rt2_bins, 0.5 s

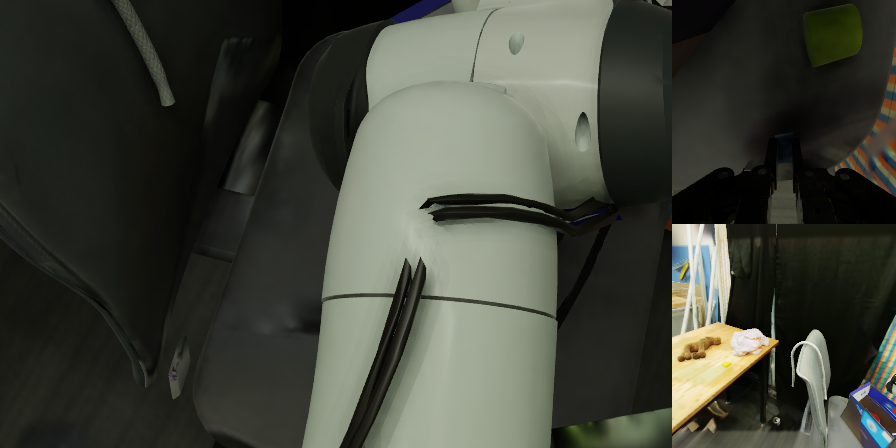R 532 -348 -344, 1 6 -100, 86 -51 -2, 13. Camera 0 23 810, 40 -5 -91, -14 -99 -1

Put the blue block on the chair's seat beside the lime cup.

0 128 128 128 128 128 128 254
